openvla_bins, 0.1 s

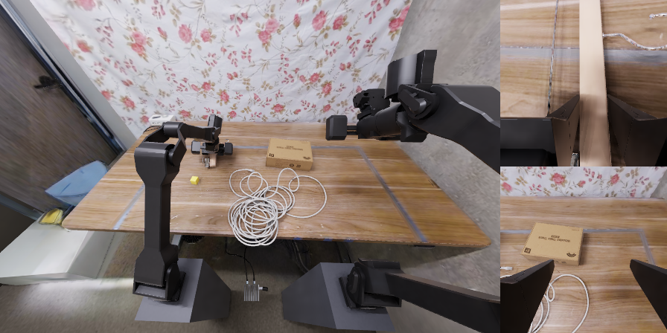R 295 -101 463, 5 -6 100, 100 1 -5, 86. L -191 -72 795, -21 17 96, 98 4 21, 25. Camera 543, -1 -69 -72

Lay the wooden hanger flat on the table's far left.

128 128 128 128 128 128 255 128 128 128 129 129 128 0
